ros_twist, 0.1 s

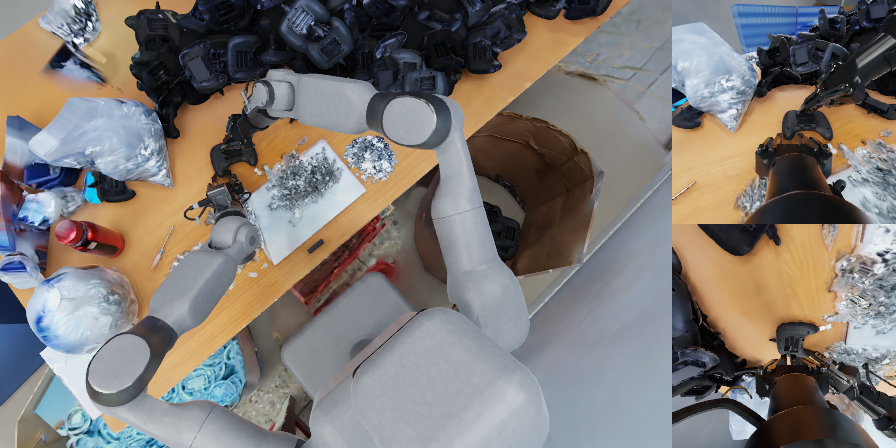R 692 -63 774, 30 55 -78, -94 32 -13, 7. L 656 -19 742, 73 -25 -64, -32 -95 0, 30. Camera 173 -7 1906, 15 -13 -98, -65 -76 0

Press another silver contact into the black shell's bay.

right_twist: {linear: {x: 0.000, y: 0.000, z: 0.000}, angular: {x: 0.00, y: 0.00, z: 0.00}}
right_gripper: {position: 0.004}
left_twist: {linear: {x: 0.000, y: 0.000, z: 0.000}, angular: {x: 0.00, y: 0.00, z: 0.00}}
left_gripper: {position: 0.020}
